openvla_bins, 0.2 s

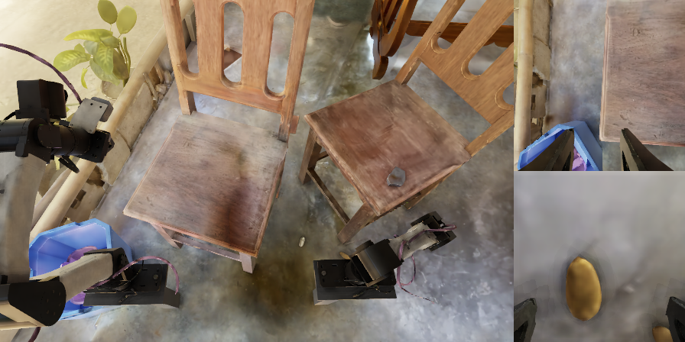R 492 414 1290, 1 48 88, -95 29 -14, 89. L -362 -67 704, 4 -6 100, 95 30 -2, 31. Camera 1367, 0 -47 -88

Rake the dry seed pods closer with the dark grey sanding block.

128 130 131 128 128 128 254 128 128 128 128 128 128 85
